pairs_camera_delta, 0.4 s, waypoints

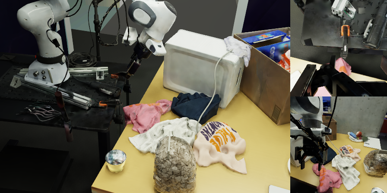R -77 -104 1309, -52 69 51, 7 -55 83, 78. Camera 876, 2 -82 -57

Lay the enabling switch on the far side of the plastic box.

position x=-84 y=-2 z=+96 rotation rx=-1.1 ry=+19.2 rz=+9.2 grip=+1
